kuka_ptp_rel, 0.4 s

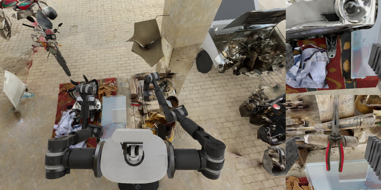R joints -41 106 73 -62 5 112 114, 577 -64 229, 0 3 -100, -100 0 0, 70. L joints -116 -97 98 -110 5 138 -6, 476 433 216, -3 2 -100, -1 -100 -2, 80. Camera -110 -32 1383, 52 -1 -85, 1 -100 1

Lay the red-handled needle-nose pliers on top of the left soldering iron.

END
